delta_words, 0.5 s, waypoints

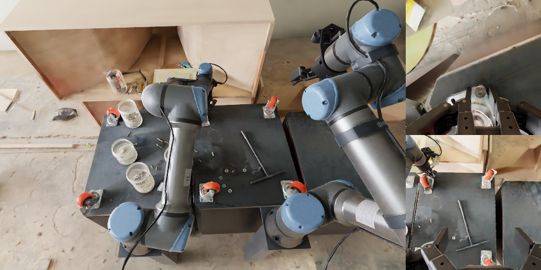R 337 532 572, -4 89 46, 100 1 7, 88. L -5 1066 924, 0 100 -1, 94 0 -34, 26. Camera 1089, -2 83 56, 100 2 0

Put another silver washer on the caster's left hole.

L up 23 away 1 tipaway 0 open 13
